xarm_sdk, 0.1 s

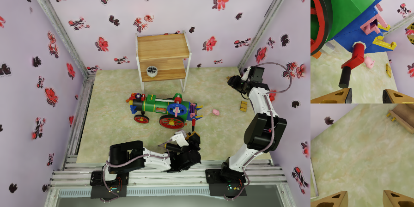R 477 -404 185, 71 7 -70, -33 -84 -43, 31. L 189 -136 134, 90 -39 -20, -10 -64 76, 30. Camera -129 44 961, 53 1 -85, -1 -100 -2
right.set_servo_cartesian([477.0, -404.5, 184.7, -148.7, -34.9, -40.8])
right.set_gripper_position(284)
left.set_servo_cartesian([189.3, -136.3, 134.4, 104.8, -38.1, 57.6])
left.set_gripper_position(278)

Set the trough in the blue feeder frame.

right.set_servo_cartesian([511.4, -432.5, 163.0, -152.1, -49.7, -31.3])
right.set_gripper_position(274)
left.set_servo_cartesian([189.1, -136.3, 134.4, 104.8, -38.1, 57.5])
left.set_gripper_position(277)
